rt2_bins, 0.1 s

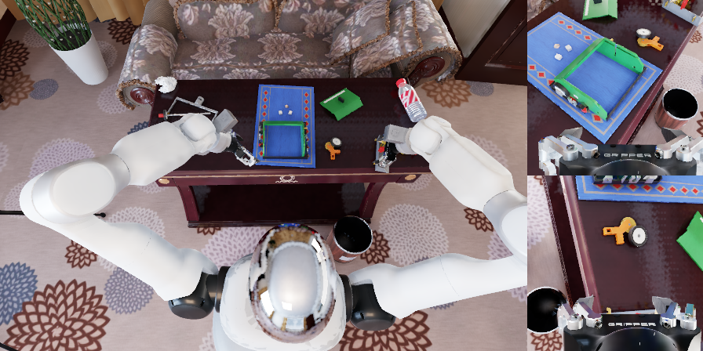R 514 -329 129, 38 15 -91, 92 -15 36, 79. L 469 112 160, 35 -45 -82, -79 -61 0, 103. Camera -84 43 1054, 46 2 -89, 6 -100 1

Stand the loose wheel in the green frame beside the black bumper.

0 132 133 125 118 125 139 75 128 128 128 128 128 128 0
